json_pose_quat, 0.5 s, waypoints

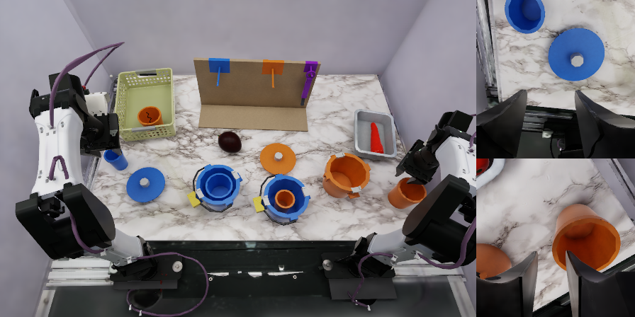R 242 -471 113, 25 -23 -94, -67 -74 1, 32. L 288 406 199, 33 6 -94, 14 -99 -1, 56. Camera -109 44 852, 49 -1 -87, -1 -100 0
{"right": {"position": [0.242, -0.471, 0.113], "rotation": [0.065, 0.919, -0.355, 0.161], "gripper": 0.032}, "left": {"position": [0.288, 0.406, 0.199], "rotation": [0.017, -0.983, -0.069, -0.167], "gripper": 0.056}}

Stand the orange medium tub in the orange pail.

{"right": {"position": [0.236, -0.468, 0.085], "rotation": [0.063, 0.920, -0.357, 0.150]}, "left": {"position": [0.287, 0.406, 0.199], "rotation": [0.017, -0.983, -0.068, -0.168]}}
